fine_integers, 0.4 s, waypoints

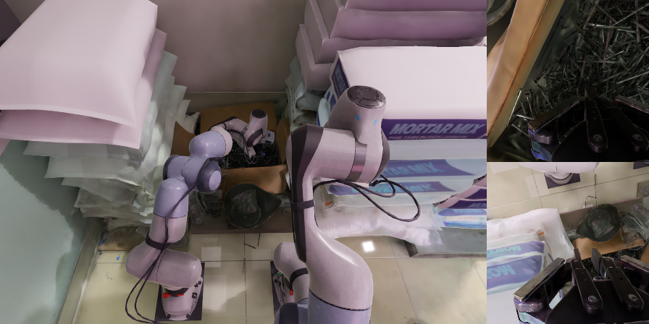R 203 -242 721, 9 -1 -100, 17 99 0, 24. L 636 -108 184, -1 -1 -100, 83 56 -1, 2. Camera -176 0 1379, 54 -3 -84, -2 -100 2
20274,-24186,72055,2617,30361,-101,2385,63570,-10774,18432,-14688,-27710,212,230

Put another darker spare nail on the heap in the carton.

20284,-24179,72053,2615,30362,-97,2454,63544,-10769,18457,-14734,-27688,41,0
